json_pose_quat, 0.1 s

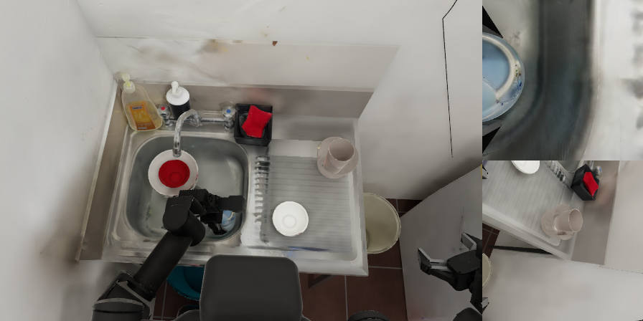R 262 -441 404, 76 29 -59, 37 -93 1, 107. L 379 78 43, 0 -38 -93, -100 0 -1, 79. Camera 43 15 1332, 39 2 -92, 6 -100 1
{"right": {"position": [0.262, -0.441, 0.404], "rotation": [0.079, -0.875, -0.169, -0.447], "gripper": 0.107}, "left": {"position": [0.379, 0.078, 0.043], "rotation": [0.135, 0.692, -0.696, 0.138], "gripper": 0.079}}

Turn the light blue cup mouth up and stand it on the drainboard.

{"right": {"position": [0.264, -0.439, 0.401], "rotation": [0.090, -0.873, -0.167, -0.449]}, "left": {"position": [0.378, 0.079, 0.048], "rotation": [0.138, 0.691, -0.695, 0.145], "gripper": 0.038}}
